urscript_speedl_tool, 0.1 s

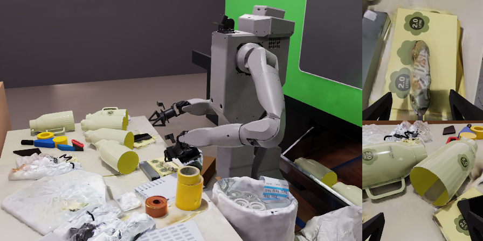R -177 745 2012, -88 36 -31, -32 2 95, 89. L -56 842 1709, -39 77 51, 79 0 61, 63. Camera 925, 0 34 94, 100 0 0

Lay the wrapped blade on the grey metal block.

speedl(in_tool([0.000, 0.000, 0.000, 0.00, 0.00, 0.00]), a=5) # right
rq_move(2) # right
speedl(in_tool([-0.009, -0.010, 0.071, 0.00, 0.00, 0.00]), a=5) # left
rq_move(76) # left
